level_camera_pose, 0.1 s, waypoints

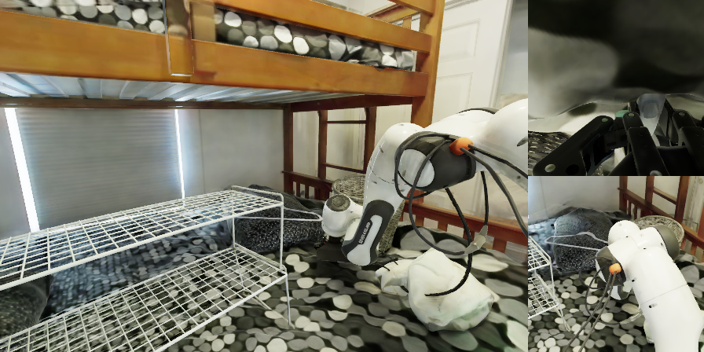R 254 533 936, 10 83 55, -98 -1 19, 22. Camera 545, 0 21 98, 100 2 0
R563633484510583555402499519022

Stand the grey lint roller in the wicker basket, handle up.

R564618468507592539402500518000
